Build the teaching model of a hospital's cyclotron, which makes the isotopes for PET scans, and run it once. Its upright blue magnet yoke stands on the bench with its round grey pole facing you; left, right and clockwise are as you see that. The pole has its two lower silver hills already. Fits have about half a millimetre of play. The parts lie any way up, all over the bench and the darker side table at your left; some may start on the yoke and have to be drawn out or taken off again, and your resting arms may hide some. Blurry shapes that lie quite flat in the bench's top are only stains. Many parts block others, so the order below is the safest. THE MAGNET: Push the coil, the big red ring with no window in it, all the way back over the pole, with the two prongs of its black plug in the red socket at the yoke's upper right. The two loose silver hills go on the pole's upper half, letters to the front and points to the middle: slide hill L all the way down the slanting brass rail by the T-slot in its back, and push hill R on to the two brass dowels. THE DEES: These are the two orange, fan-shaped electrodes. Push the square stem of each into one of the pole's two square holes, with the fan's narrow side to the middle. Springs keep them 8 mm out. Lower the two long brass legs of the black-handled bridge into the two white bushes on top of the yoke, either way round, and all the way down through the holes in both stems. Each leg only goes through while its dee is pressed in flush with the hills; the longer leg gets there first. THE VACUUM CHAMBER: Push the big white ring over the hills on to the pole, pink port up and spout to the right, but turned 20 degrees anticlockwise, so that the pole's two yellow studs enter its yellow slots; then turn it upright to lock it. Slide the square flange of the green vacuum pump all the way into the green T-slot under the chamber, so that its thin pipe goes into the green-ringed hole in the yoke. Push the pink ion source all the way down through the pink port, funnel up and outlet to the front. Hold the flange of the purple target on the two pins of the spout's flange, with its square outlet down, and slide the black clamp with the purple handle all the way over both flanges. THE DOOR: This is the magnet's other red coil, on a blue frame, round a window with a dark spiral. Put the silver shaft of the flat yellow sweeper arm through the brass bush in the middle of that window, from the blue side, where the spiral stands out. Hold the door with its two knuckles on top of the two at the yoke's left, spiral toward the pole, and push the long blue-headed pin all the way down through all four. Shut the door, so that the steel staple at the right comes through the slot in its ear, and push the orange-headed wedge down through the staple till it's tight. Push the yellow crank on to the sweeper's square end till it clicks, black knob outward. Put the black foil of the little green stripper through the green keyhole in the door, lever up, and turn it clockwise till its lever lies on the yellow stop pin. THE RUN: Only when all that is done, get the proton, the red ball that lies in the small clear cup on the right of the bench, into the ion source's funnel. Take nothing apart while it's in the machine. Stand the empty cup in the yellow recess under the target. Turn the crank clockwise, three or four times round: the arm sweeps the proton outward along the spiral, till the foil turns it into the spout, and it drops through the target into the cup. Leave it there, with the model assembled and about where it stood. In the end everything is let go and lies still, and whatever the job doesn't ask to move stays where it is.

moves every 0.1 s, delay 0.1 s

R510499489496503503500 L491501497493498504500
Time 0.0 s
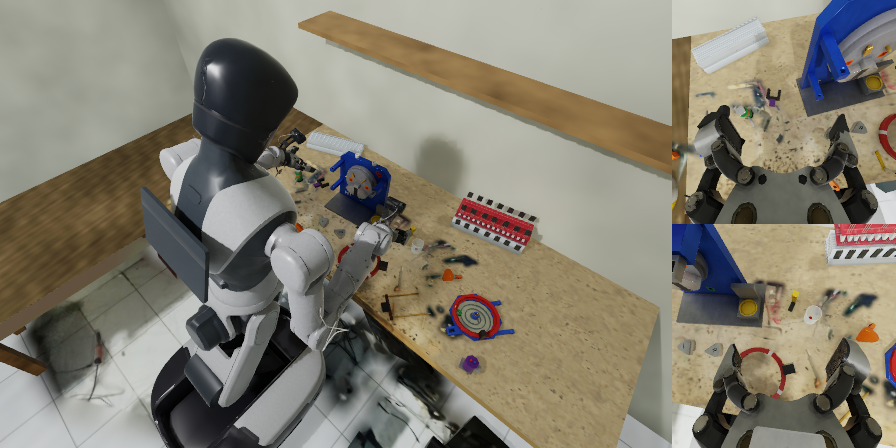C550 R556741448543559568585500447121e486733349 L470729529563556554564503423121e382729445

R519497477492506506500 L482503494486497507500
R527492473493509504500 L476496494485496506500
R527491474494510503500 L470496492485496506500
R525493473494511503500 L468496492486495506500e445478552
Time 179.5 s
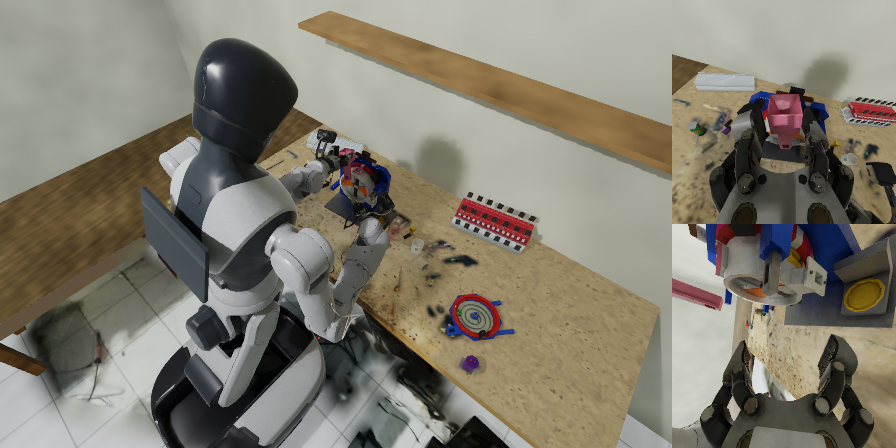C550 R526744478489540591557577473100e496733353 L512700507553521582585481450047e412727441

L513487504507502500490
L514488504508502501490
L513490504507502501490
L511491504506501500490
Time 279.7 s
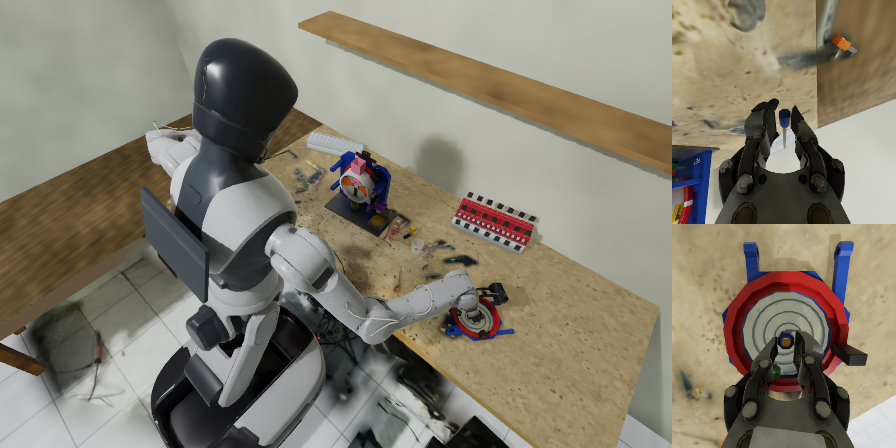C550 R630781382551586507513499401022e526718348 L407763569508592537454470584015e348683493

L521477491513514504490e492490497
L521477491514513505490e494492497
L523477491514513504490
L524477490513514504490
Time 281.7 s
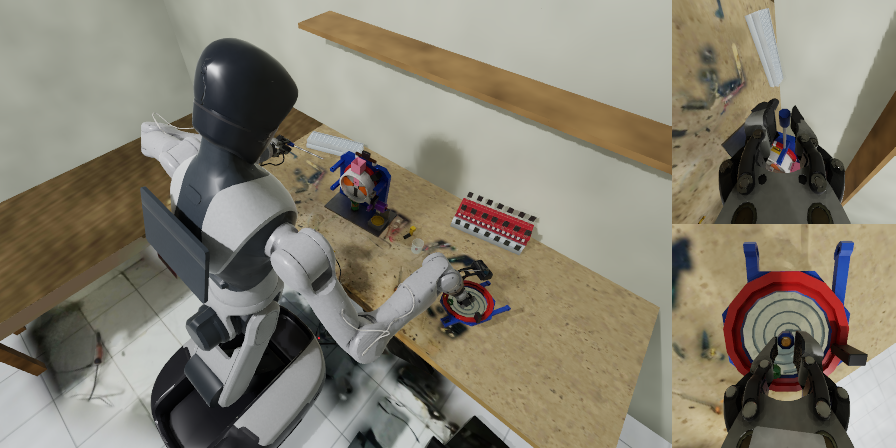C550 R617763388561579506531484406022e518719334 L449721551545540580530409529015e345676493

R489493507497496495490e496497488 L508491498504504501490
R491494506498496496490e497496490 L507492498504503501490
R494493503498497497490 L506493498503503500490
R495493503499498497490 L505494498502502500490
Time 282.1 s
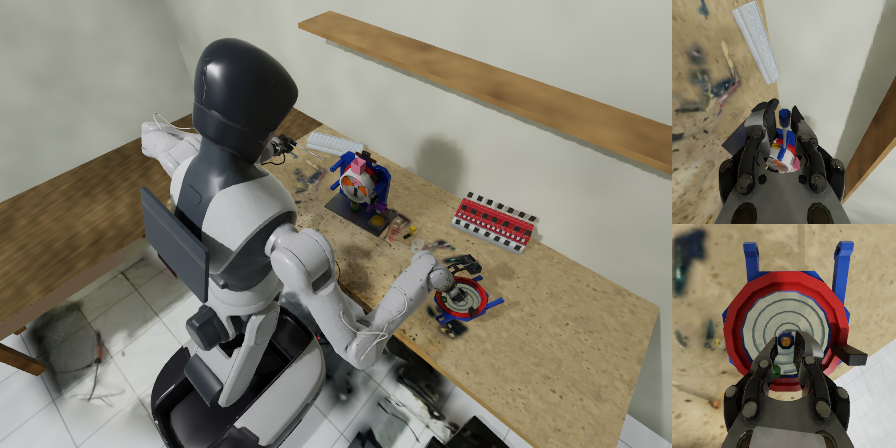C550 R612762391565576507535479409022e516719331 L452719549549537579533408522015e346676494

R496494503499498497490 L504494500502502500490
R496494503498498497490 L504494499502502500490
R496494503498498497490 L504494499503502501490
R497494503499498497490 L503494500503502501490
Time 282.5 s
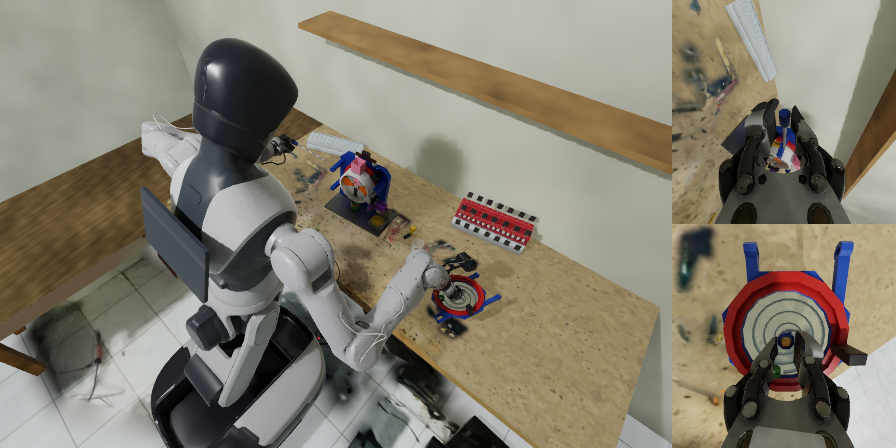C550 R609761392566574508537476410022e515718329 L454718549551535579534408519015e346676494

R500496501 L502496500
R502496500 L501497501
R502496499 L501497501
R502496499 L501497501
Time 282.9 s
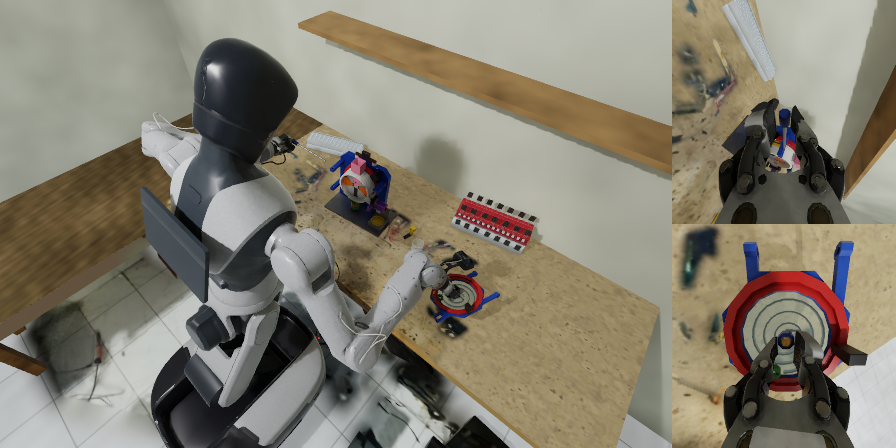C550 R608760393567574508538475411022e514718329 L454717548552534578535408517015e346676494

R502496500 L501497501
R502497500
R501498500
R501498500
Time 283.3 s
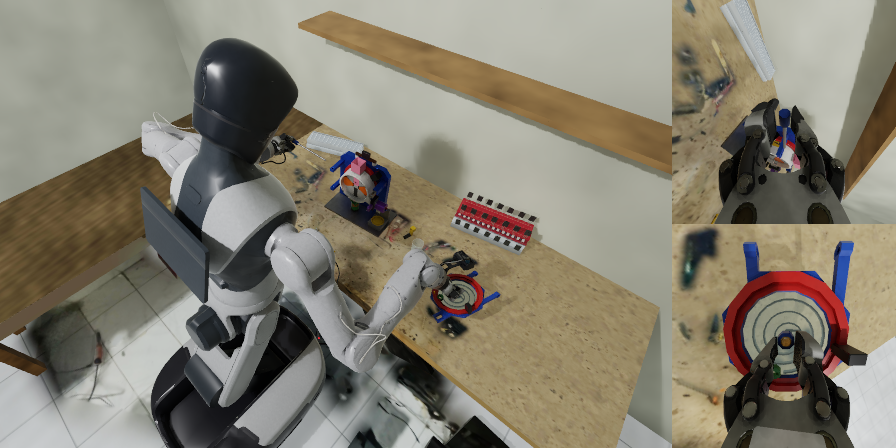C550 R608760393568573508538475411022e514718329 L454717549552534579535408516015e346676494

hold
hold
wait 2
R488496508498496497490 L507494496504504501490
R476492516496492493490 L514487493508508502490
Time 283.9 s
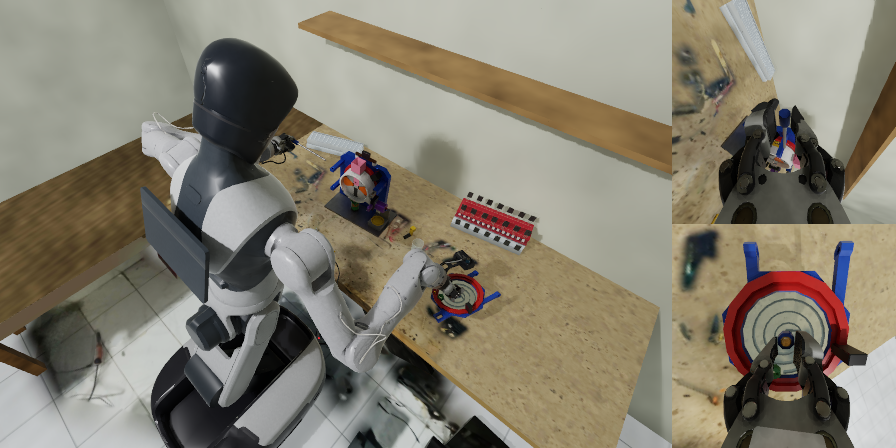C550 R608759393569572508538474411022e514718328 L455716548553533578536408515015e346676494

R470494521495491493490 L515486493508508502490
R470496520495491493490 L514487493508508502490
R469495522495490492490 L515486492509509503490
R470495521495490493490 L514487492508509503490
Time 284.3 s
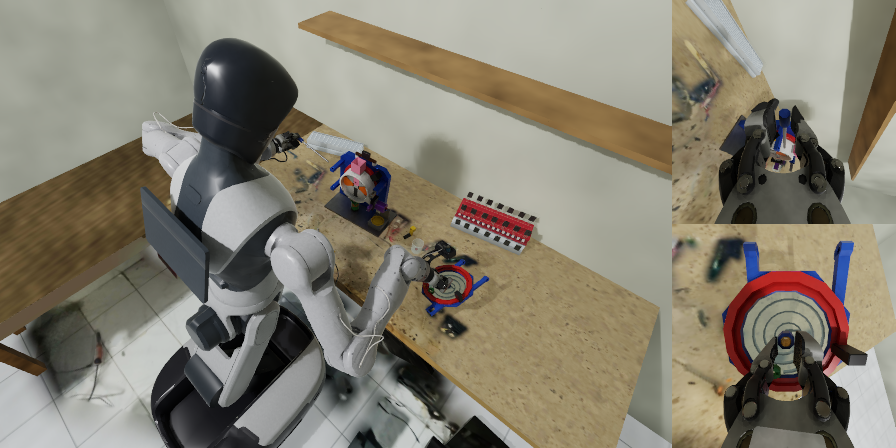C550 R598755400576564512544463418022e511718325 L461710546561525575540408498015e346676494

R470496522496491494490 L514487493508509502490
R470496522496491493490 L514487493509509503490
R470497523496491493490 L513488493509508503490
R470497522495491493490 L512487494509508502490
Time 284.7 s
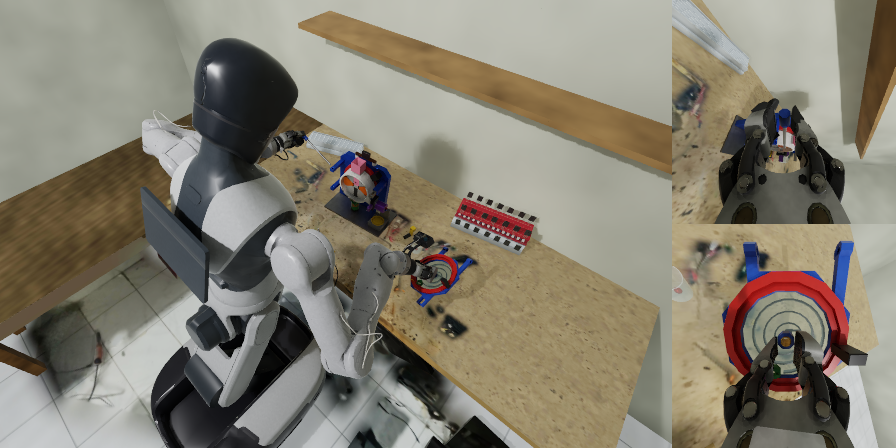C550 R586752409581555518549453427022e509718323 L467704542570519568542411481015e346675495

R469497523495491493490 L513488494508509502490
R471497524496491494490 L512488494508508503490
R471497525497492493490 L512487494509508502490
R470496525496492493490 L513487493509509502490
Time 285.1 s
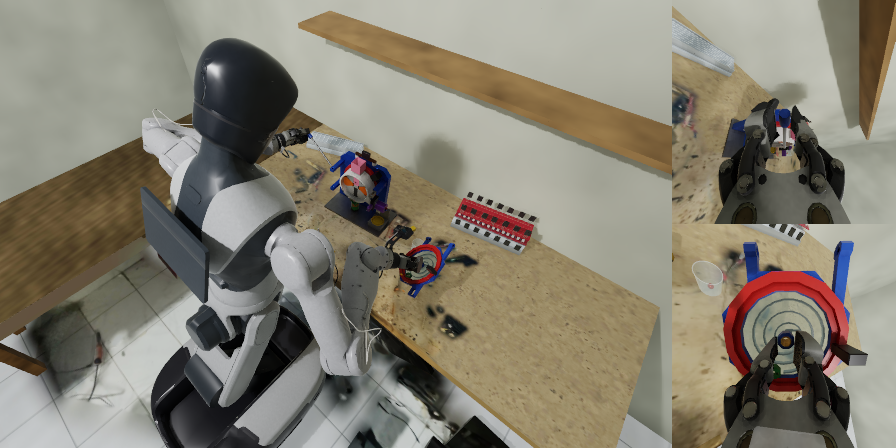C550 R575750417585547525550442436022e509719324 L472699539578513561542416465015e347674496

R470498525496491494490e499506508 L512489494509508502490
R471497525497491493490 L512488494509508502490
R471498525496492493490 L512489493509509503490
R471500525496492494490 L512488494508509502490
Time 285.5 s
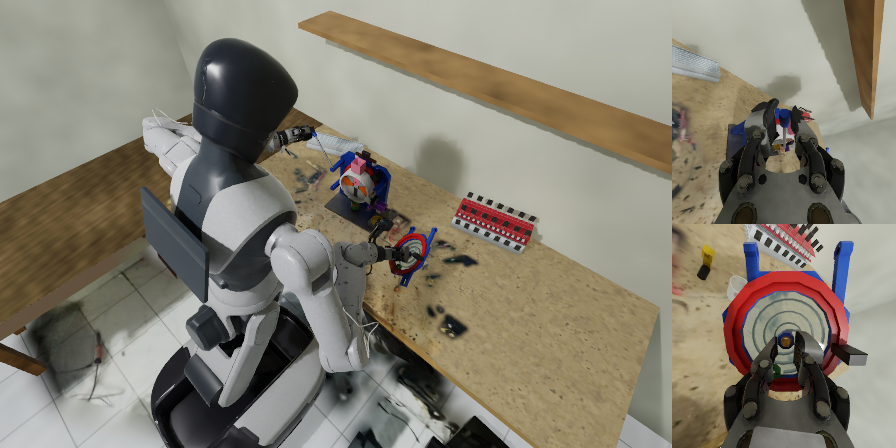C550 R564748426587538532550432446022e507721327 L478694536585509551539424448015e348673496

R472499525496492494490 L511489495508508502490
R471499525496492493490 L511489494509508502490
R472500524496492493490 L511489493509509502490
R471501524496492494490 L511490494509509502490
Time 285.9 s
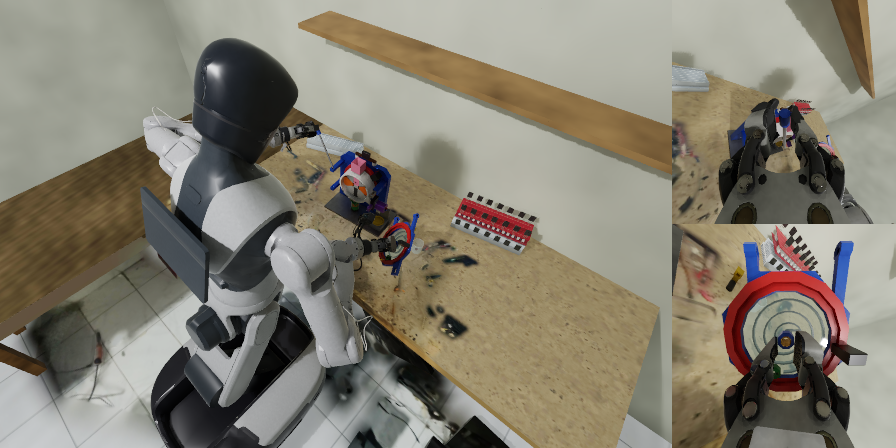C550 R553747436587530540547424455022e504725332 L482690533591506541534433434015e349673497

R471500525496492493490e485510513 L511490495509509502490
R472500525496492493490e484510513 L510491495508508501490
R471502524496493494490 L510491495508508501490
R470501525496492493490 L510492493509509502490
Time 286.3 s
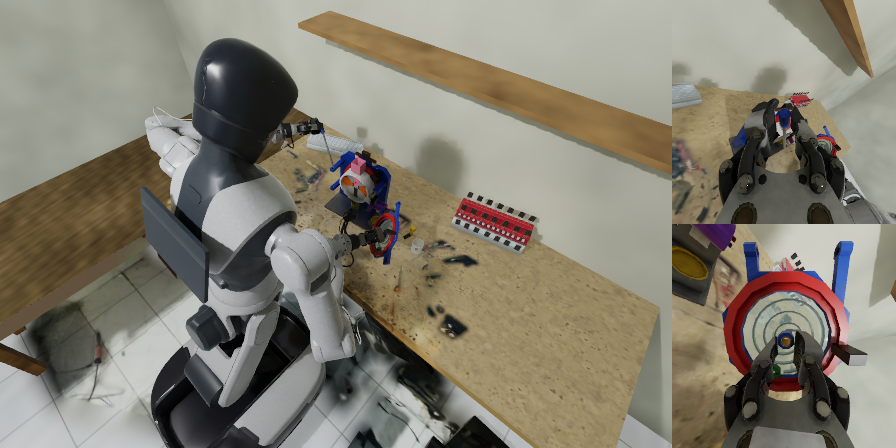C550 R543746445585522548542416465022e500728337 L487686530596504529526443422015e350674498

R471500525496492493490 L509492494509508502490
R472500525496492493490 L509493495509508502490
R471500526496492493490 L509493494509509502490
R471500526496492493490 L509493495508508501490
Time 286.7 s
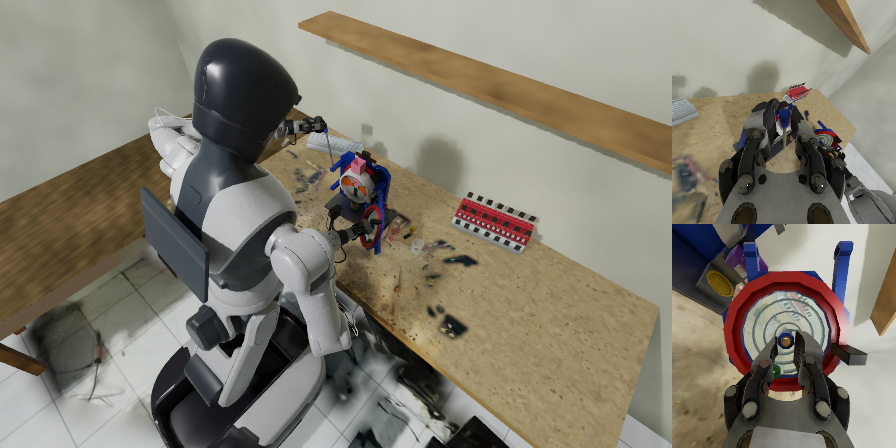C550 R532745454581516557535410475022e497730342 L490683527599505516517455412015e353675500

R471501526496492493490 L508494496508508501490e509509503
R471501526496492492490 L508496495509509502490
R472501525496492492490 L507495496509508502490
R472501526496492492490 L506496496509508501490
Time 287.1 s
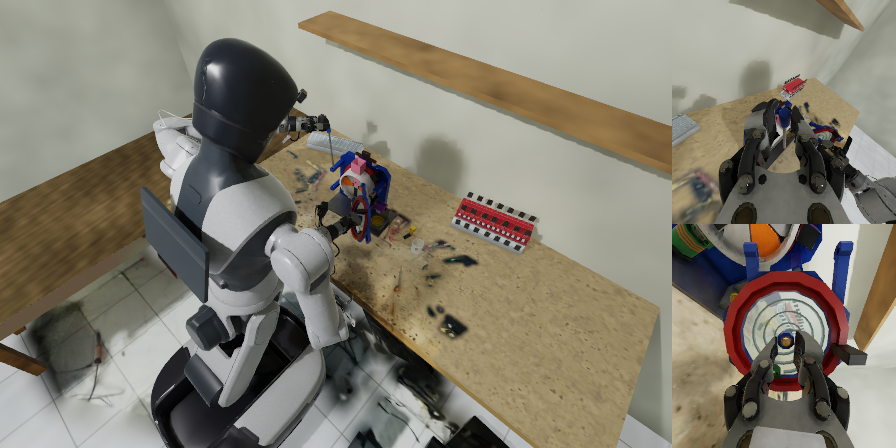C550 R521746464576510565527405484022e496732349 L494681525600507504506468406015e356677501

R471501527496492492490e506502523 L506497496509509501490
R471501526496492493490e510501524 L506499497508508502490
R473500526496492491490 L506499497509508501490
R476500525497492491490 L505501497508508501490
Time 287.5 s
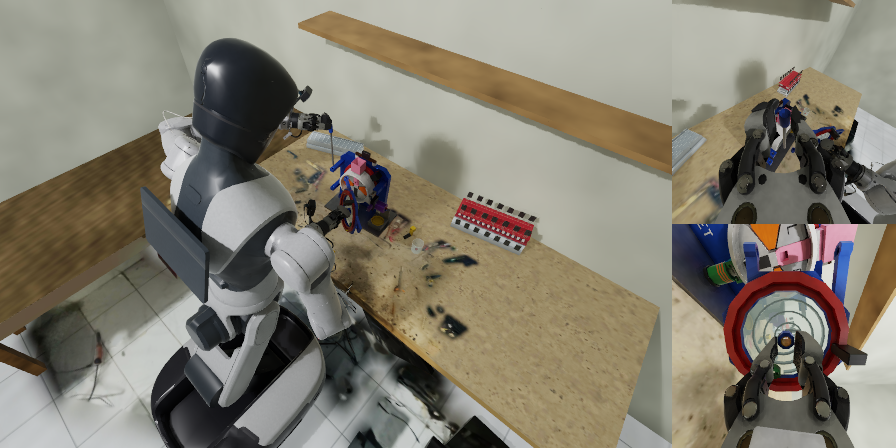C550 R511746473569506572517402492022e497733356 L496680523599509492494481402015e360679503

R479501522497493493490 L503502499507506502490
R484501516497495495490e511497519 L503501499505505501490
R488501514498495496490e516496518 L502502499505505500490
R492500515498495495490 L502504499505504501490
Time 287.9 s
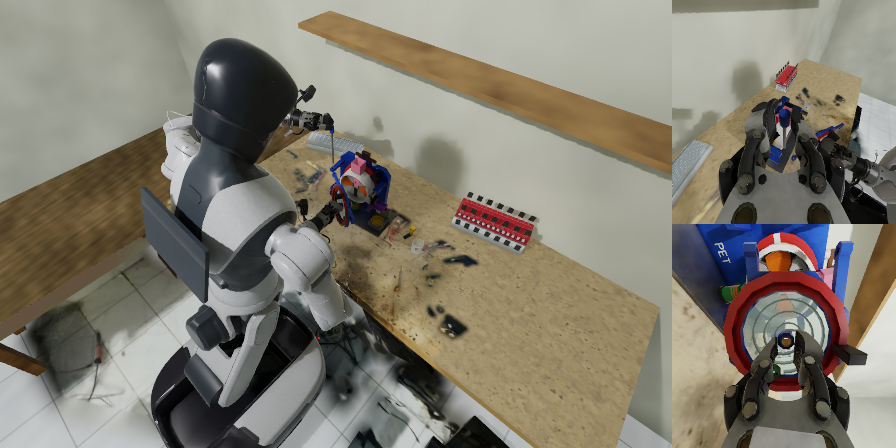C550 R504747481563503578508400497022e499732363 L497680522598512484485491402015e363679504

R495501512498496495490 L501503500504503501490
R495501509499497496490 L501502499503503500490
R495501508499497497490e510496511 L501503500502503500490
R495501508498497498490e512495511 L501502500502503500490
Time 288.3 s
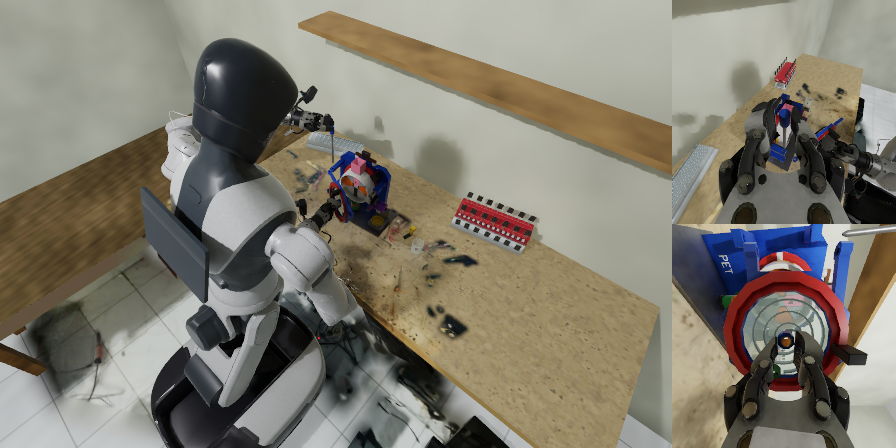C550 R503748485559501581503400500022e502731367 L497681522597514480480496402015e365680505

R496499508499497497490 L501502500503502501490
R497501507499498497490 L501502499503502501490
R497502505499498498490 L501502499
R497500503
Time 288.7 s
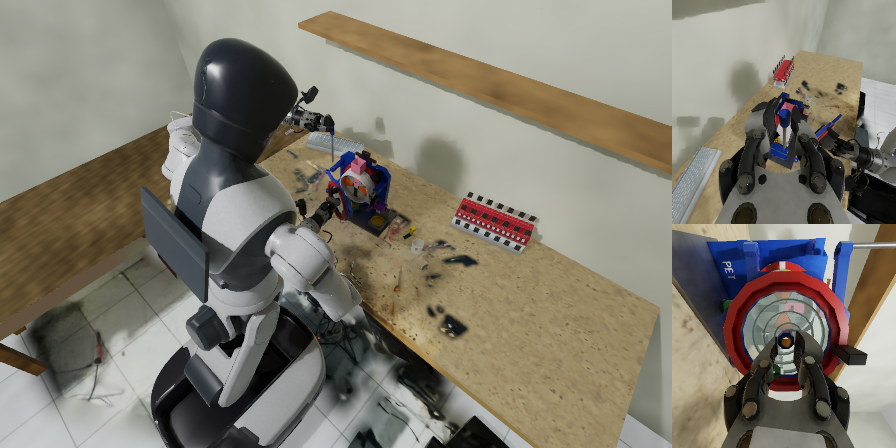C550 R502748487556501583499400502022e505730370 L497682522596516478478500403015e366680505

R498500501e504498505
Re504498504
hold
hold
